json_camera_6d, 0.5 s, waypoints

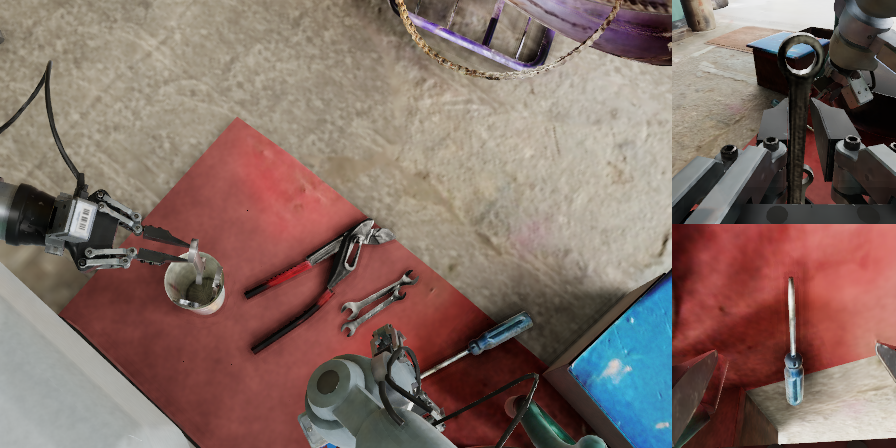R 114 198 1266, 33 4 94, -46 -86 20, 101. L -170 32 1079, 96 23 15, -19 96 -22, 14. Camera 1362, 0 -23 -97
{"right": {"position": [0.114, 0.198, 1.266], "rotation": [-0.821, 0.504, 0.269, -0.463, -0.862, 0.205], "gripper": 0.101}, "left": {"position": [-0.170, 0.032, 1.079], "rotation": [0.198, -0.185, -0.963, -0.193, 0.955, -0.223], "gripper": 0.014}}

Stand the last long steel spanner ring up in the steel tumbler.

{"right": {"position": [0.114, 0.198, 1.266], "rotation": [-0.821, 0.503, 0.268, -0.462, -0.863, 0.205], "gripper": 0.101}, "left": {"position": [-0.172, 0.042, 1.124], "rotation": [0.206, -0.220, -0.954, -0.202, 0.944, -0.261], "gripper": 0.010}}
